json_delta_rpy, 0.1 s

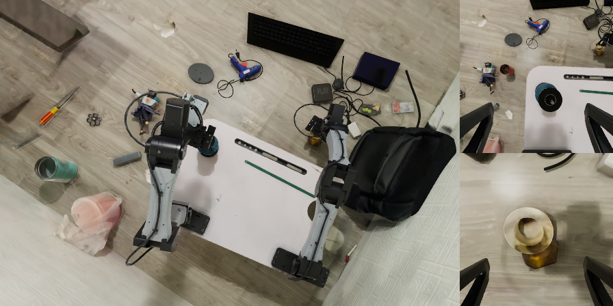R 530 -149 95, 17 3 -99, -18 -98 -6, 98. L 278 273 566, 48 -1 -88, 1 -100 2, 98. Camera 112 92 1595, 12 5 -99, 40 -92 0

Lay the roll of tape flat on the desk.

{"right": {"position": {"x": 0.4, "y": 0.1, "z": 0.2}}}
